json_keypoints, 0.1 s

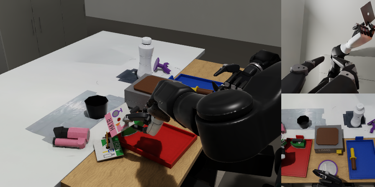R 287 82 184, 44 81 38, 4 41 -91, 16, tips 21 76 203, 16 114 201, 3 68 134, -20 76 137, -43 84 138. L 448 317 100, 92 8 -39, -26 -61 -75, 1, tips 7 98 181, 9 124 177, 20 97 133, 42 104 129, 65 111 125. Camera 57 906 578, 45 -76 -48, -86 -51 1
{"right": {"points": [234.0, -15.4, 137.6, 286.5, 74.3, 200.3, 287.8, 89.3, 167.1], "thumb": [20.6, 75.7, 203.1], "index": [16.4, 113.6, 201.4], "middle": [3.4, 68.4, 134.4], "ring": [-20.2, 76.2, 136.7], "little": [-43.0, 84.5, 138.0]}, "left": {"points": [337.7, 306.4, 146.3, 445.1, 310.0, 91.8, 450.7, 323.1, 107.9], "thumb": [7.3, 98.2, 181.4], "index": [8.9, 124.2, 176.9], "middle": [19.6, 96.7, 132.6], "ring": [41.8, 103.6, 128.8], "little": [64.6, 110.9, 125.4]}}

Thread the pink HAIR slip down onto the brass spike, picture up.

{"right": {"points": [233.9, -15.4, 137.5, 286.3, 73.2, 202.7, 287.8, 90.6, 164.5], "thumb": [20.6, 76.3, 203.0], "index": [16.4, 112.8, 201.3]}, "left": {"points": [348.5, 314.8, 141.2, 456.7, 324.9, 89.3, 461.7, 335.3, 105.6], "thumb": [7.2, 97.6, 181.6], "index": [9.0, 124.9, 177.3]}}
